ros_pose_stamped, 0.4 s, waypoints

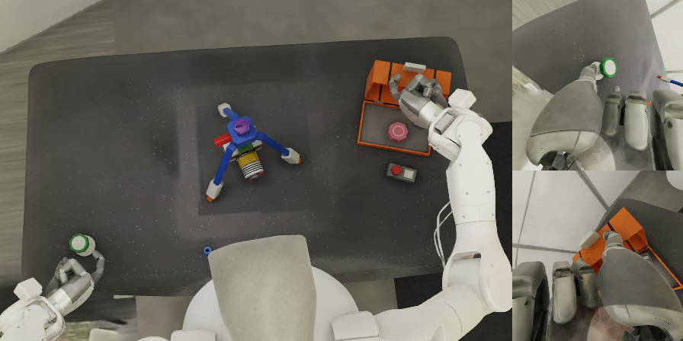R 609 -417 172, 92 -28 -29, -29 -96 1, 69, tips -56 -58 199, -55 -139 198, -23 -77 97, -4 -81 91, 15 -88 82. L 270 436 76, 89 11 -45, 12 -99 -1, 59, tips -51 64 200, -49 134 199, -21 75 100, -1 76 94, 18 83 84. Camera 75 26 1538, 24 -2 -97, -10 -100 0
right_pose: {position: {x: 0.6087, y: -0.4173, z: 0.1717}, orientation: {x: 0.796, y: -0.114, z: 0.588, w: 0.089}}
right_gripper: {position: 0.0693}
right_thumb: {thumb_x: -0.0561, thumb_y: -0.0578, thumb_z: 0.1991}
right_index: {index_x: -0.0545, index_y: -0.1387, index_z: 0.1978}
right_middle: {middle_x: -0.0231, middle_y: -0.0775, middle_z: 0.0969}
right_ring: {ring_x: -0.0036, ring_y: -0.0806, ring_z: 0.0908}
right_little: {little_x: 0.0154, little_y: -0.0876, little_z: 0.0819}
left_pose: {position: {x: 0.2697, y: 0.4362, z: 0.0757}, orientation: {x: -0.849, y: -0.047, z: -0.524, w: 0.034}}
left_gripper: {position: 0.0592}
left_thumb: {thumb_x: -0.0512, thumb_y: 0.0641, thumb_z: 0.2000}
left_index: {index_x: -0.0492, index_y: 0.1345, index_z: 0.1995}
left_middle: {middle_x: -0.0205, middle_y: 0.0753, middle_z: 0.1005}
left_ring: {ring_x: -0.0010, ring_y: 0.0760, ring_z: 0.0944}
left_little: {little_x: 0.0182, little_y: 0.0828, little_z: 0.0844}

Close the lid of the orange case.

right_pose: {position: {x: 0.6437, y: -0.4246, z: 0.1598}, orientation: {x: 0.796, y: -0.115, z: 0.588, w: 0.088}}
right_gripper: {position: 0.0661}
right_thumb: {thumb_x: -0.0556, thumb_y: -0.0591, thumb_z: 0.1991}
right_index: {index_x: -0.0539, index_y: -0.1372, index_z: 0.1979}
left_pose: {position: {x: 0.2696, y: 0.4362, z: 0.0757}, orientation: {x: -0.850, y: -0.047, z: -0.524, w: 0.034}}
left_gripper: {position: 0.0619}
left_thumb: {thumb_x: -0.0511, thumb_y: 0.0643, thumb_z: 0.2000}
left_index: {index_x: -0.0491, index_y: 0.1340, index_z: 0.1995}
left_middle: {middle_x: -0.0206, middle_y: 0.0753, middle_z: 0.1004}
left_ring: {ring_x: -0.0010, ring_y: 0.0761, ring_z: 0.0943}
